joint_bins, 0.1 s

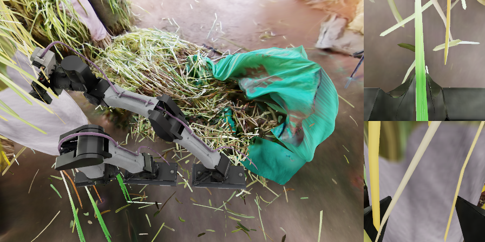R joints 68 139 131 14 -21 3, 209 529 443, 2 99 12, 100 -2 -1, 87. L joints 102 110 21 8 37 65, 34 353 22, 56 25 -79, 53 -84 11, 13. Camera -193 10 959, 48 2 -88, 4 -100 0

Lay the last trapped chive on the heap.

128 128 128 128 128 128 255 132 125 134 108 129 144 33
